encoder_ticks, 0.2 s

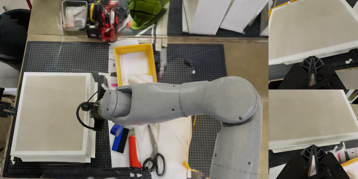R joints 13 -80 -32 -102 95 30 -6, 352 150 119, 17 47 -87, 98 -10 14, 0. L joints 135 11 -106 -75 -37 -36 -66, 341 424 120, 7 -53 -85, -97 14 -17, 0. Camera 86 -12 1051, 36 1 -93, 3 -100 0
2200,1139,1680,885,3128,2390,1979,0,3586,2179,848,1198,1629,1642,1299,0

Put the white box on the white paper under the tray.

2199,1142,1687,880,3127,2380,1981,0,3582,2178,846,1187,1622,1643,1297,0
